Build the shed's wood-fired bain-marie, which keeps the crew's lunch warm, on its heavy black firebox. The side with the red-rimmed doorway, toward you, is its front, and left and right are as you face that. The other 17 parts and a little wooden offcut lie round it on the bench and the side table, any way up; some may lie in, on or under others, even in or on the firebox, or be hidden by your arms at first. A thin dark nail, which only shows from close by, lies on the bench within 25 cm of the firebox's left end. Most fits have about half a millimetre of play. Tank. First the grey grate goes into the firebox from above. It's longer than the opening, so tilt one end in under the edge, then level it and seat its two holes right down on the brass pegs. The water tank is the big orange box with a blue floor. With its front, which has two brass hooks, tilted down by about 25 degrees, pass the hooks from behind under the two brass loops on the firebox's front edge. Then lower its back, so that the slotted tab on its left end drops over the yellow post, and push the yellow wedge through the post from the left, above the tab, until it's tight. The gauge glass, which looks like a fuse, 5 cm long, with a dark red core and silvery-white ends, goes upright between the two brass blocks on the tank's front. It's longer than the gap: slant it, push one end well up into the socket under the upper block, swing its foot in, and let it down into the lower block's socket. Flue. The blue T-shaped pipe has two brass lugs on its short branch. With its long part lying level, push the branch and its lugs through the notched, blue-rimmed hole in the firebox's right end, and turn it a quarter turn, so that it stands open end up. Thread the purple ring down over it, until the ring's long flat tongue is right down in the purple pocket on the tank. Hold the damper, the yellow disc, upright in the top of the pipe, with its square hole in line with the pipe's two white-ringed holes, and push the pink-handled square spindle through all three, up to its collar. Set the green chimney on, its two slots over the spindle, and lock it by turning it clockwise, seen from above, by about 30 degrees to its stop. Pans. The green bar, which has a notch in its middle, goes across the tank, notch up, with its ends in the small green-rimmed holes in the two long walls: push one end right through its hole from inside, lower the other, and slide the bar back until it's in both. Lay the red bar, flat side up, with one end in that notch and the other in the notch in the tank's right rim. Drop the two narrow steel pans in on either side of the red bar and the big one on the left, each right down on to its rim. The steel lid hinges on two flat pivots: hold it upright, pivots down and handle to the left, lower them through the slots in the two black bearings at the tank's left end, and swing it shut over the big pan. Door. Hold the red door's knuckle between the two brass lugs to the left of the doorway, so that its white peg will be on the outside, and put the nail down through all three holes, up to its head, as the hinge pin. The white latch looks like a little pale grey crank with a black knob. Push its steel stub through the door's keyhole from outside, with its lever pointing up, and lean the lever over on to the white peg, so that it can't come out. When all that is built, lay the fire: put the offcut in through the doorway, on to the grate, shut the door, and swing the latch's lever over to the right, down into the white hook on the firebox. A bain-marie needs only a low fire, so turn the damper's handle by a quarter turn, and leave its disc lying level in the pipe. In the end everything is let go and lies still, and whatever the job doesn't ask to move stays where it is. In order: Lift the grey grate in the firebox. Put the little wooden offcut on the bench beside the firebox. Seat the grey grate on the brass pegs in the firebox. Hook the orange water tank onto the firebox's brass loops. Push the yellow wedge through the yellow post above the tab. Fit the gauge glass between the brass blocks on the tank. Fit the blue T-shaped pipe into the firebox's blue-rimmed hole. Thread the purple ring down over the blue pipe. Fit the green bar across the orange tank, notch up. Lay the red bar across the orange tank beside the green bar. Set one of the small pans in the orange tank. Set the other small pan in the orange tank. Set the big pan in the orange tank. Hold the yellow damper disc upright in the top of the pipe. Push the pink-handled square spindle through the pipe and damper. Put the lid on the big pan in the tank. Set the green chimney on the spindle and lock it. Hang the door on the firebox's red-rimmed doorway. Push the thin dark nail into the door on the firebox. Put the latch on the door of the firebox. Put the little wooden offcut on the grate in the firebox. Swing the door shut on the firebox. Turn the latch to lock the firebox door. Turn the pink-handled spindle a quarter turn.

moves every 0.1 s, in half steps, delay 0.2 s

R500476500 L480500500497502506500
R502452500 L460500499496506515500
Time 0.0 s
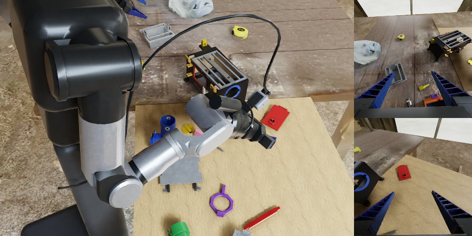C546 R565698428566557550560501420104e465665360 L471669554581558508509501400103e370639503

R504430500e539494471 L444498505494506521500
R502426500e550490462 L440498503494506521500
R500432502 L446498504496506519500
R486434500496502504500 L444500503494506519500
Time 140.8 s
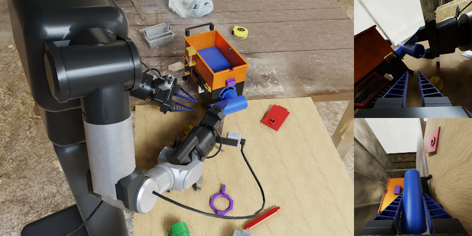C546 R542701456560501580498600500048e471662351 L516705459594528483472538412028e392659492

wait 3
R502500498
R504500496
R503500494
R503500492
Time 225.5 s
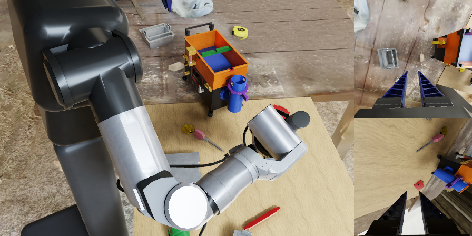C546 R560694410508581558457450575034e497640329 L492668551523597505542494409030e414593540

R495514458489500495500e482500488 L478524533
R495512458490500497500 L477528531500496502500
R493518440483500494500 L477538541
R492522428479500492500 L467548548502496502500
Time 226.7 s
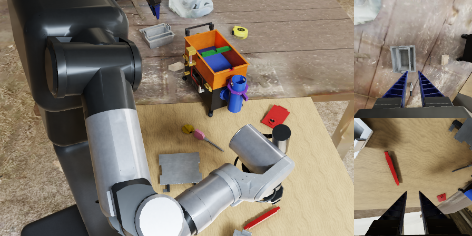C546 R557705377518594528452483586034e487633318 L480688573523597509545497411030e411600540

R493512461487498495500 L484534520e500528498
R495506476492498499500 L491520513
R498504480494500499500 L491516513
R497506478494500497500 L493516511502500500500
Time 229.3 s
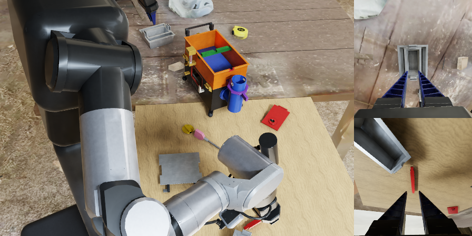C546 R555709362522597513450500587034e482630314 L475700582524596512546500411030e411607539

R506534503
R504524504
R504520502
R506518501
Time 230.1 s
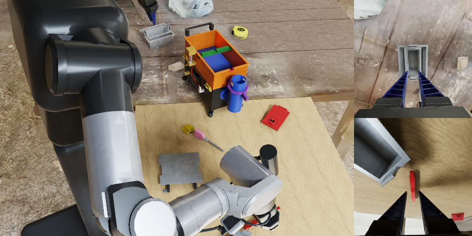C546 R557719363522597513450500587034e483636318 L475700582524596512546500411030e411607539

R504512502
R502510500
R500508500
R500504500
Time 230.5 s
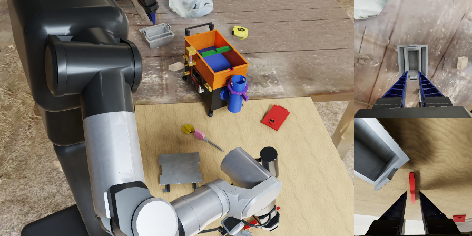C546 R557722364522597513450500587034e483637319 L475700581524596512546500411030e411607539

hold
hold
hold
R500502500500498500466
R500502500500498500466
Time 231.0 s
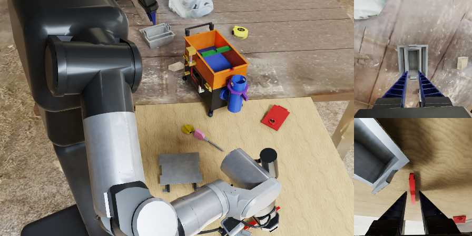C546 R557722364522597513450500587034e483637319 L475700581524596512546500411030e411607539

R500500500500500500481
R500500500500500500490
R500500500500500500490
R500500500500500500490
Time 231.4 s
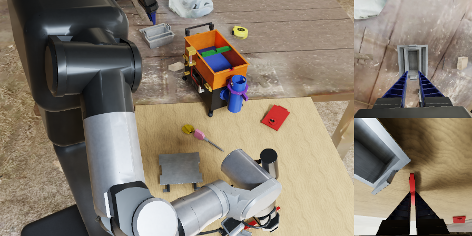C546 R557722364522597513450500586012e483637319 L475700581524596512546500411030e411607539

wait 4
R498476500
R498454502
R499430526500490500490
R494420549500482500490
R494414567502478498490
R491416574502476498490e533490508
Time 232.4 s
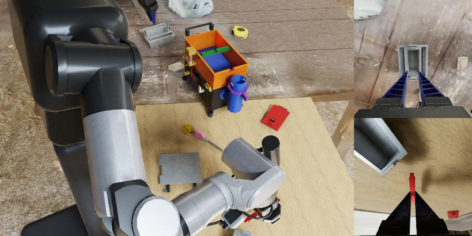C546 R556712367521597514446500584012e485633317 L475700581524596512546500411030e411607539

R491418578502472498490e540496515
R491420582502472498490
R489422582500472498490
R488428586500470500490
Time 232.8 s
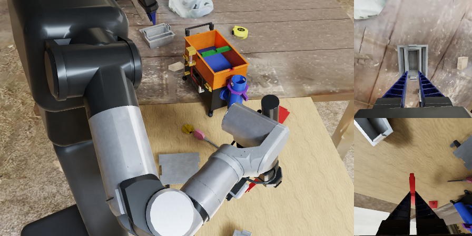C546 R554698380518597518434499575012e492631318 L475700581524596512546500411030e411607539

R488432590500468500490
R487436592500468498490
R487448580500472498490
R488462570502476498490
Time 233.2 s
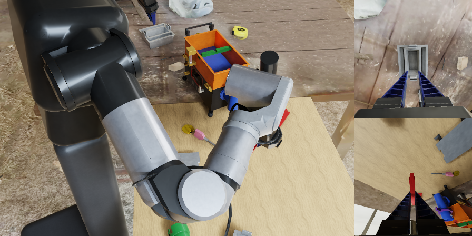C546 R552683397514597521419499559012e505628325 L475700581524596512546500411030e411607539

R492466565502478500490
R495480539500486500490e531474521
R495482541500486500490e531470521
R490478552498480500490
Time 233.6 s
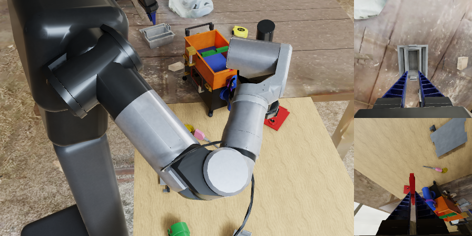C546 R549673414510596524409499542012e516626336 L475700581524596512546500411030e411607539

R490472566500476500490
R495482541500486500490
R493484541500488500490e523476527
R488482556500480500490e529470541
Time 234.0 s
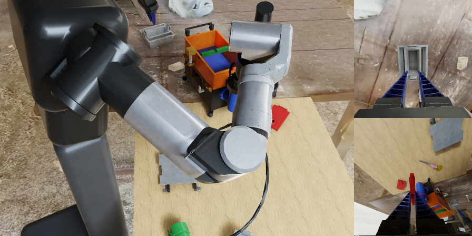C546 R547669424507597525404500530012e523622344 L475700581524596512546500411030e411607539

R492478565500476500490
R493486541500486500490
R493488541500486500490
R491488557500480500490e520478552
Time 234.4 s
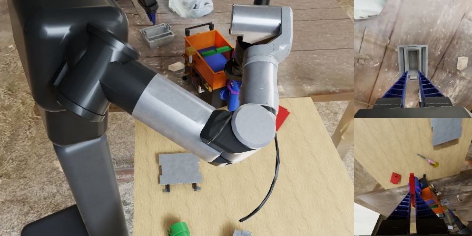C546 R545665435504597526401500517012e528618353 L475700581524596512546500411030e411607539

R488484572500476500490e521472562
R495492541500486500490
R493498541500486500490
R491500557498480500490
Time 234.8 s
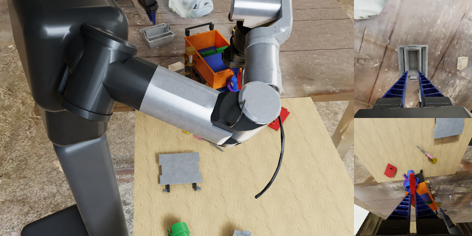C546 R544663446501597526400500503012e531615363 L475700581524596512546500411030e411607539

R486498572500476500490
R495498543500486500490e506480538
R495504541500488500490e502480536
R492512555500480500490
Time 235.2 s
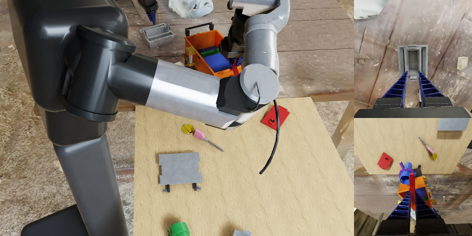C546 R541663457497597526401500489012e532614374 L475700581524596512546500411030e411607539

R486514570500476500490
R495506541498488500490
R496508537500490500490
R495514543500486500490
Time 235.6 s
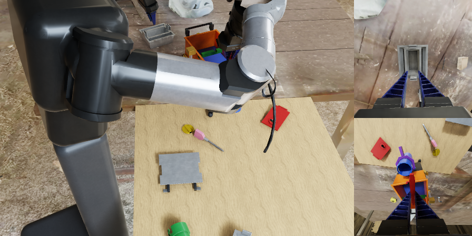C546 R539665468493597525403500476012e532612385 L475700581524596512546500411030e411607539

R491514543500486500490
R496510533500488500490
R497508527500492500490
R496510519498496500490
